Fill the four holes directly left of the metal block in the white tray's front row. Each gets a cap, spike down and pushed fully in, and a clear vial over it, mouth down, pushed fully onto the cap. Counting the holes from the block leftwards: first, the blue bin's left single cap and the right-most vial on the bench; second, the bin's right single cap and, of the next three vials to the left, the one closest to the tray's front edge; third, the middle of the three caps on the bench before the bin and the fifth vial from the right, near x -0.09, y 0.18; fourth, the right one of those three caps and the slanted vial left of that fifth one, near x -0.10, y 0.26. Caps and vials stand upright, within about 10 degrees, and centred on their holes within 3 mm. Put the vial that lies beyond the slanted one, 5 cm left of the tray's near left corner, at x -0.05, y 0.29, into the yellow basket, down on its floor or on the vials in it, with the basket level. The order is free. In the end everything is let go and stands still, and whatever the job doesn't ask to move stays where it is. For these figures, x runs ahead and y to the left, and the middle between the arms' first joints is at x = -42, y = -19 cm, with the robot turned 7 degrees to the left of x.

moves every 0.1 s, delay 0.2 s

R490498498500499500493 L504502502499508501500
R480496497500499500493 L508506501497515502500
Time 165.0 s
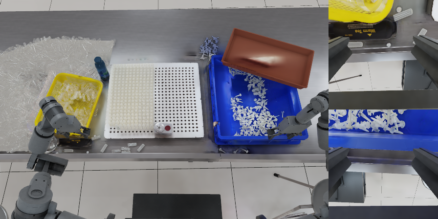C565 R628789348498600498600502504075e661754311 L391788347498600500600502498075e363754309

R461491494501498499480 L515508505495528503488e490481512
R445488491501496499485e465495527 L520511508493541505488e492475519
R439487491501495500476e461492529 L520512509493543506483
R441486491501495500487 L522512509493544505492
R444490491501495500479 L518512507493543505488
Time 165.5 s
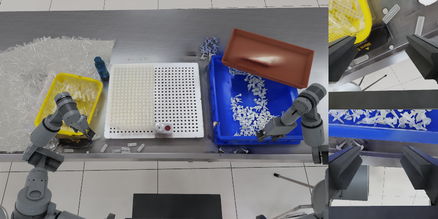C565 R606784344499600498600501508047e648753319 L398791352488599496580507440059e362747316

R449494492501495499488 L514512506494540505493
R463508495501497499488e483496508 L511517505496525504494e505493507
R475520497e503501500 L509522503497512502500e504499502
R489529498 L504520500498506501500
R497534499 L500517498
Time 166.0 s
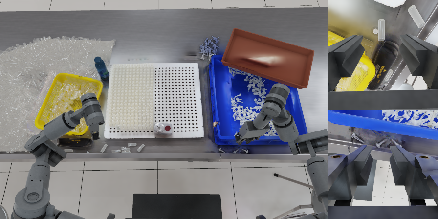C565 R583785340500600500599500515021e631752325 L406799356479598497531504405047e367742322

R499535499 L499510497
R500535499e520509487 L500504496
R501527499e518504492 L500503496
R502518500 L500503497
R500510500 L500502497
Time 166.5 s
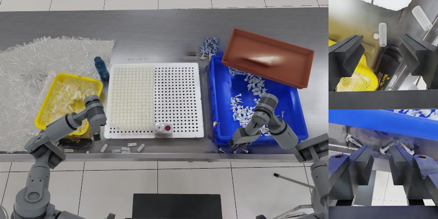C565 R582802340500600500599500515021e637757320 L406803356478598497530504405047e367743321

R500504499 L500502497
L500501498
hold
hold
R500497500500491500500 L499504499501501501482
R501494500499482499500 L498507498503502502482
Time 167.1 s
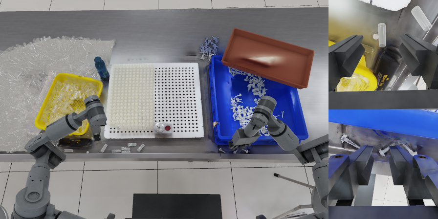C565 R582804340500600500599500515021e639756320 L406803356478598497530504405047e366744321

R502489499499467497500 L496511498502501502484
R502485499499455495500 L495516498
R502483500499453495500 L495517499
R502482499499452495500 L494516499
R503482499499451495500 L496513500
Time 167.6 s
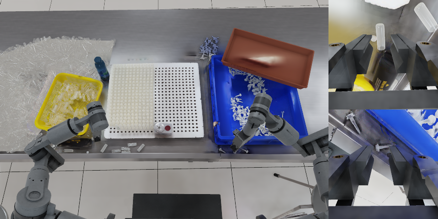C565 R583798339507600500567496574021e639749327 L405810355476597499528506404024e365746318

R502482500499451495500 L497510500
R503483500499452495500 L497508500
R502483500499452495500e494488509 L497508499
R502485500499451495500e494492506 L499505499
R501488499498451495500 L500501500
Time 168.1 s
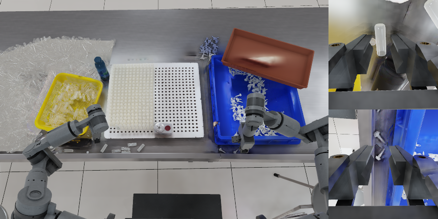C565 R585789339514599507475497597021e638737336 L403815355476597499529506404024e364747316

R501491499498453495500
R502494500499455496500e504496501
R501497501499466497500e502506496
R501499500499476498500
R502506500501486499500
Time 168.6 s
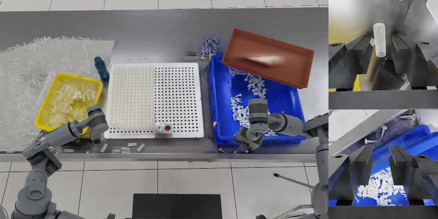C565 R585784339512598516410504544021e638734338 L403816355476597499529506404024e363747315

R502513501502495501500e506518488
R502524502e508527482
R502533503501501501500
R502535503502500501500
R502534503
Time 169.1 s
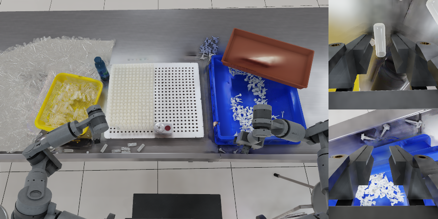C565 R585793340509598519405503531021e643741332 L403816355476597499529506404024e363747315

R502527502501500501500e507523480
R501519501e503522481
R501510499
R500502499
hold
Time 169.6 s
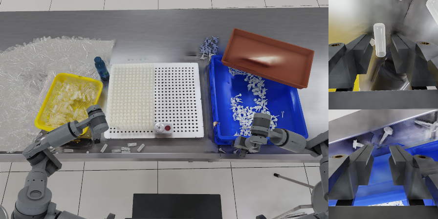C565 R587806341508597521405501530021e648749325 L403816355476597499529506404024e363747315

hold
L499501500
L499502500
hold
L500502500
L499503500
L499503500
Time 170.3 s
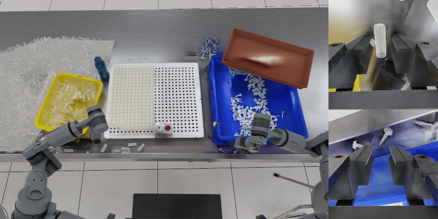C565 R587806341508597521405501530021e648749325 L403816355476597499529506404024e363747315

L500500500
L500500500
L500500500
L500499499
L500499499
hold
R499506501 L500500500500500500476
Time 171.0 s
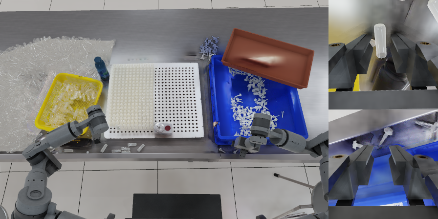C565 R587806341508597521405501530021e648750324 L403816355476597499528506404024e363748315

R498511503 L500500500500500500476
R499511502 L500500500500500500487
R500510502 L500500500500500500487
R501510502e501510491 L499501500500500500487
R501510501e501510490 L500500500
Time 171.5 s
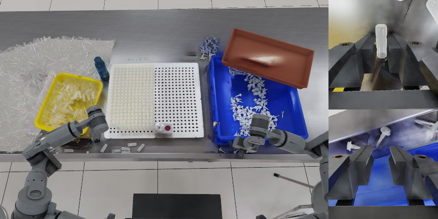C565 R585810342507597521405501530021e648751323 L403816355476597499528506404013e363748315

R500509499
R500508501
R500508501
R501508500
R501504500
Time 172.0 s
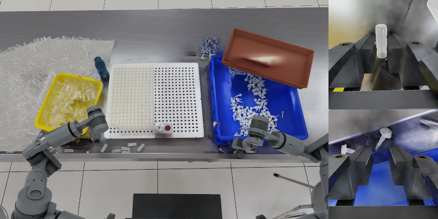C565 R586814343507597521405501530021e649754320 L403816355476597499528506404013e363748315

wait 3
R500501500
R500502500
R500502500
R500503501
R500503501
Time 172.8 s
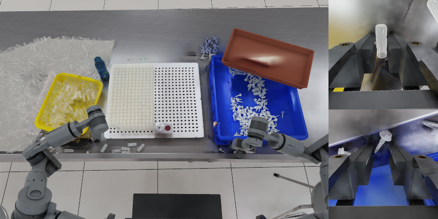C565 R586816342507597521405501530021e650754320 L403816355476597499528506404013e363748315

R500502500
R500500500
hold
R500500499
R500499499
hold
R500500500500500500480 L502490500
R500500500500500500480 L505480500
R500500499500500500490 L510465501
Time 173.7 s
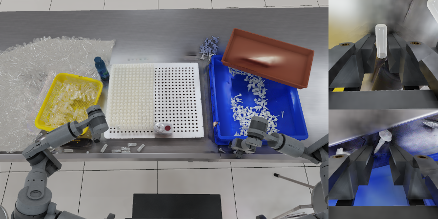C565 R585816343507597521405500530011e650754319 L402815354475597499528506404013e364746317

L513454501
L512453503
L510455504
L497467509
L485478515
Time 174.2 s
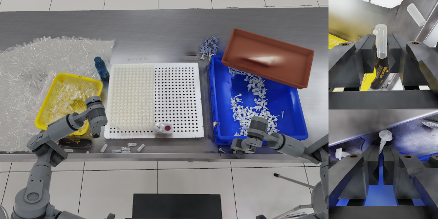C565 R585816343507597521405500530004e650754319 L408793355475597499529506404013e367740323

L466490522
L453498530e465479494
L448500532e466479492
L448500532
L458509525
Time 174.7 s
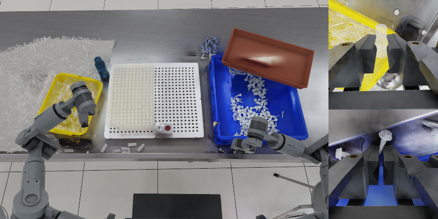C565 R585816343507597521405500530004e650754319 L389788368476597499527506404013e360732324

L467516519
L481524511
L492530505
L497525502
Re498504496 L499518500
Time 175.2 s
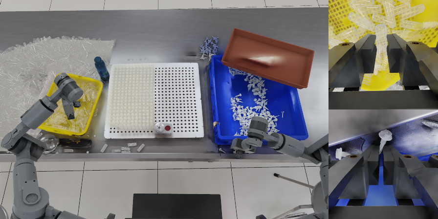C565 R585816343507597521405500530004e650754319 L375797377476597500528507404013e352729321

Re498504496 L500509499
L500502500
hold
hold
L500501500
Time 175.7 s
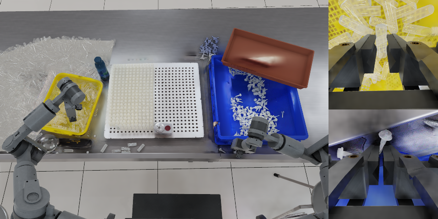C565 R586816343507597521405501530004e650755319 L374802377476597499529507404013e352732319

L500502500
L500503500
L500503500
L500502500
L500502500
L500503500
L500502500
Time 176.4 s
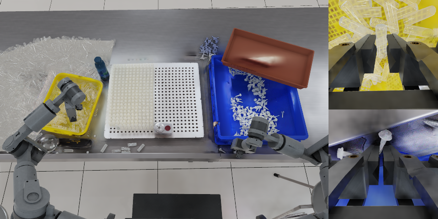C565 R586816343507597521405500530004e650755318 L374803377476597500529507404013e352732319

L500502500
L500503500
L500502500
L500500500
hold
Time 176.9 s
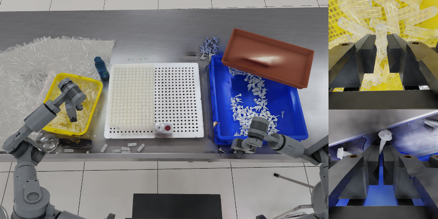C565 R586816343507597521405500530004e648754320 L374803377476597500529507404013e352732319

L500500500
L500499499
hold
R500489499 L500500500500500500514
R500479498 L500500500500500500511
R499464497499500499497 L500500500500500500509
R498453495498500499497
R496450495498500499497 L500490500
R497449496 L500481500
R489455497499501500497 L503468500
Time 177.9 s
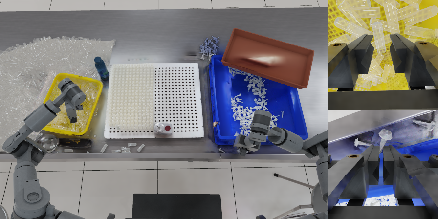C565 R586797340510598518405504531004e640750326 L374803377476597499528506404022e352731320

R483463497 L506458499
R466478497499503503497 L519463497502489499500
R452491498500506506497 L530471494503478499500
R443499498500510510497 L543480490503472499500
R439503498500514513497e468505495 L553485487504466498500
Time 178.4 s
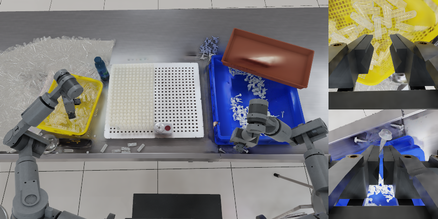C565 R572781338506598517407500536004e622744333 L381785375477597497545508411022e358728325

R437504498500518516497e473510490 L557488486505466498500
R437504499500521519497 L556489486505467498500
R437504498501525523497 L557489486504468498500
R438504499501529526497 L555489486504467498500
R441504497500530527497 L557488486504466498500e537499509
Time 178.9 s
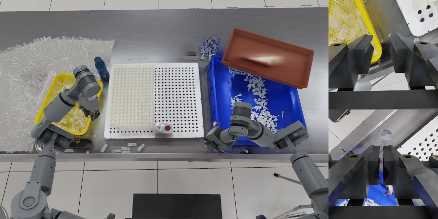C565 R538783338480596520433471569004e608752325 L411778367484598492592512461022e379733333

R445504498500531528497 L557489486504467498500e533496508
R450504498500531528497e493542444 L556488487505468498500
R454504499500531528497 L556488486504467498500
R457503499501532528497 L556488486504466498500
R459503499501532528497 L556488486505466498500e536494502
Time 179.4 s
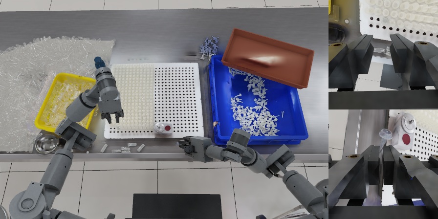C565 R508784339452576543506453588004e602770300 L441772360493599492595509530022e401733336

R463502500501530527497 L556489486505467498500e531490502
R466502501501529526497e483510446 L554489486504468498500
R472501507501521519497e481500476 L547491488504472498500
R476500511501512511497 L540495490503476499500
R478498519501506505497 L528507494502486499500e508495500
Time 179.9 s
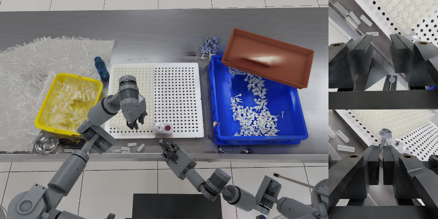C565 R489785340452551572569472566004e595780273 L470766353500600499557501582022e420732336

R479497525e484488531 L518518498501495499500e493499502
R485497522e491489537 L507518501
R491497517 L504514501
R495498507 L502507501
L500502500
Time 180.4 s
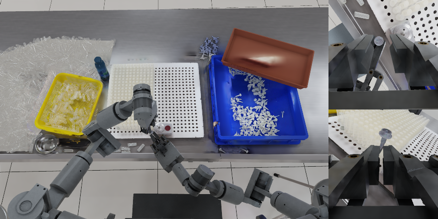C565 R480785350454548575574474562004e588776279 L479772352501600500545499589022e425732335

Re501499505
Re501499505
hold
hold
hold
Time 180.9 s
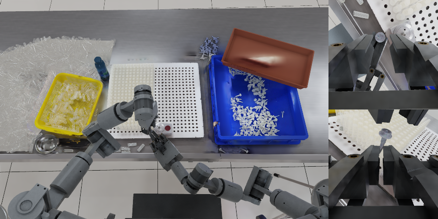C565 R480784351454548575574475562004e587775281 L479773352501600500545499589022e424734334

L499504500
L498508499
L498508499
L499508499
L500507499
L500506500e494499502
L500503500e494497503
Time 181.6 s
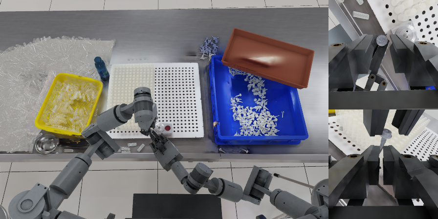C565 R480784351454548575574474562004e587775281 L478777351501600500545499589022e423736333

hold
hold
hold
L501500500501500500477
L501499500501500500477
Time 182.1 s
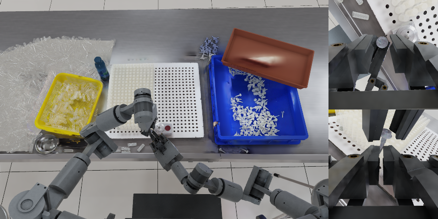C565 R480784351454548575574474562004e587775281 L478778352501600500545499589022e422735334

L501499500500500500488
hold
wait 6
R500500500500500500515
R500500500500500500515
R500500500500500500513
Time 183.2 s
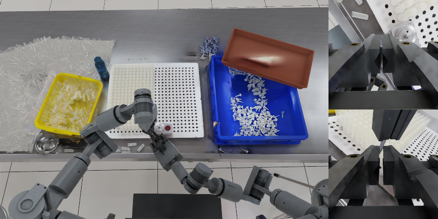C565 R480785351454548575574475562005e587775281 L478777352501600501545499589002e422735334

hold
hold
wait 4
R506500491
R511499482
R522498470e516507496
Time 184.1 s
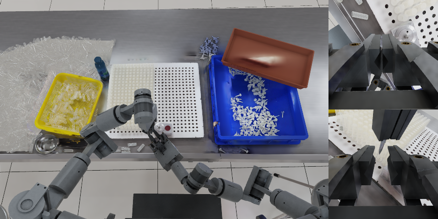C565 R480784350454548575574475562017e588776280 L478777352501600501545499589002e422735334

R532497461e523509495
R541497474488508499500 L499501500500503500498
R548499488476517498500 L498503500500506501498
R554498496472521498500 L496506501501512501498
R560498500471521498500e469478528 L495508501502517501498
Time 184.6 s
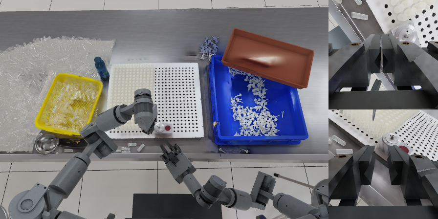C565 R500784337465562571582483555017e589776279 L478778352500600501549499587002e421735334

R560496500473520498500e481476546 L493510501502522501498
R561494504476518497500 L492512501502527501498
R561495504478517498500 L492513501502527502498
R561496503479516498500e509483543 L492513501502527502498
R562496503481514498500e521485545 L492512501502526502498
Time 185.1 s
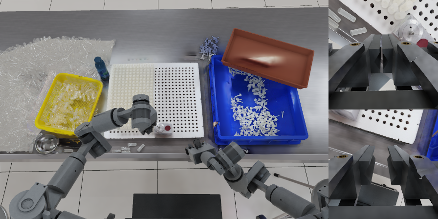C565 R533782337490591539597500525017e577767289 L475783353499600506583497556002e414736334

R563495505484512499500 L491512501502526502498
R563495504486511499500 L493511501502523501498
R561498500486513499500 L494509501502518501498
R562498501488512499500 L495507502502514501498
R561496502490510500500 L497505502501511501498
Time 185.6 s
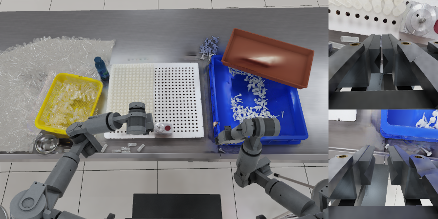C565 R567780338499599511600501505017e575759298 L471789353500600510599499512002e407737335

R556499503493507500500 L497505504500506500498
R552502503495505500500 L497506506
R537514502498503500500 L497506506
R523524501 L497506506
R511530500 L498505505
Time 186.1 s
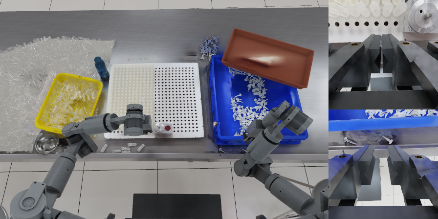C565 R595781341500600500600500494017e575756303 L469792355501599511600499502002e403737335

R504533500 L498503505
R501535499 L499501503
R500535499
R499526498e514517484
R500518499e520516490
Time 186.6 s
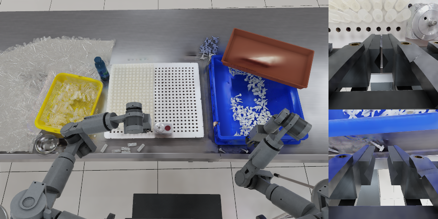C565 R598799341500600501600500493017e577762294 L469793357501599511600499502002e402737334

R501510499
R500503499
hold
hold
R501507500 L498503504
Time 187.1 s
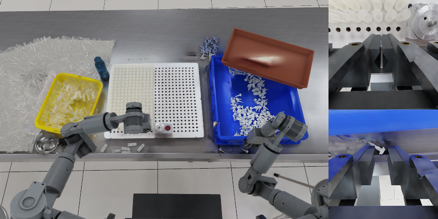C565 R598804340499600500600501493017e582768289 L469793357501599511600499502002e401737334

R501514499499499500500 L496506508
R500518498e516512490 L496508508
R500520499e521515488 L497510506
R502516499 L498509503
R501510499 L499508501
R500508500e515508495 L500507501
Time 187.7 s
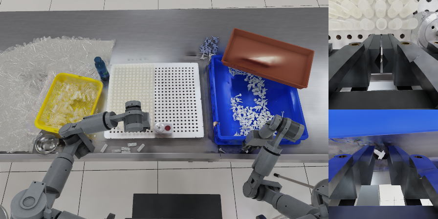C565 R599812340500600500600500494017e586771285 L467797360501599511600499502002e400738334

R499508500e520509496 L500506500
R501505500 L500508501
L500511501
L500511501
Re515505501 L500510501
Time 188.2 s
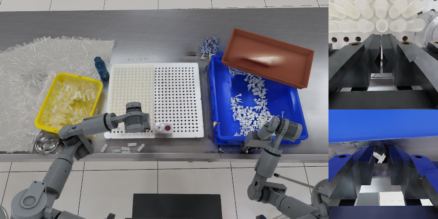C565 R598815340499600499600500494017e591774284 L467802361501599511600499502002e399740333

Re515505501 L500506501
hold
hold
hold
hold
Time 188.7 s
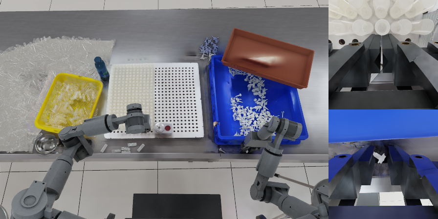C565 R598815340500600499600500494017e594775284 L467805361501599511600499502002e399741332

hold
hold
hold
hold
hold
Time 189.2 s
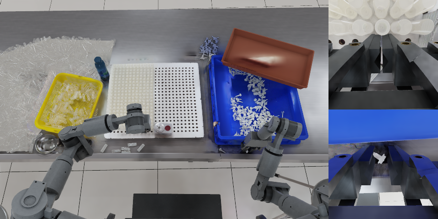C565 R598815340499600500600500494017e594775284 L467805361501599511600499502002e399741332

R500499500500500500483 L500500500500500500514
R500499500500500500483 L500499500500500500508
R500500500500500500492 L500500500500500500506
R500500500500500500494e506502500
R500500500500500500494e506502500
R501500500500500500494
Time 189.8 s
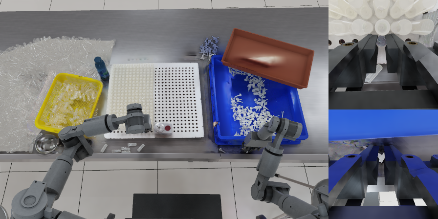C565 R598815340499600500600501494007e595775284 L467805361501599511600499502010e399741332

hold
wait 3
R500490499
R500479499
R500465500
R500454500
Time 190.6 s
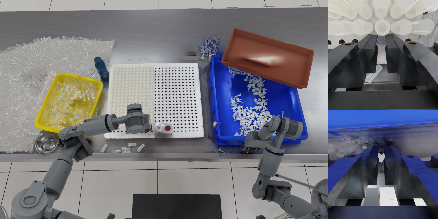C565 R598811339499600499600501494006e594773288 L467805361501599511600499502010e399741332

R495453501e487479534
R489457502e452469523
R473469503501494500494
R460481503501488500494
R450493504500484500494
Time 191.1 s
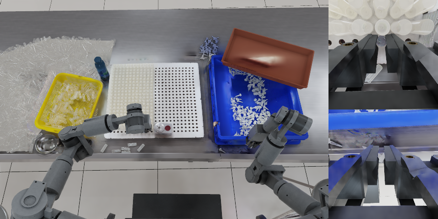C565 R593789340500600500600500499006e585764299 L467805361501599511600499502010e399741332

R442501505500483500494
R439502505500482500494
R439502504500482500495
R439502504500483501495e488492499
R439503505500483501495e496493508
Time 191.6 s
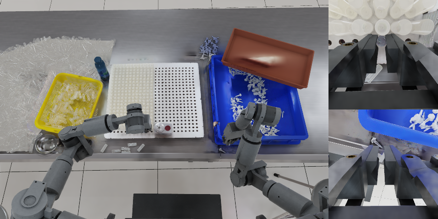C565 R563788342501600499595500530006e570757296 L467805361501599511600499502010e399741332

R443505505500482500495
R446507504500482500495
R459515503500487500495
R473523503500492500495
R485529501500497500495e512510501
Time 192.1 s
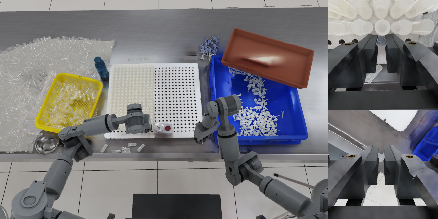C565 R534792344500600499582500557006e566754297 L467805361501599511600499502010e399741332

R494531500e517514501
R499532501
R500532500
R501524499e516511503
R501515500e518508509
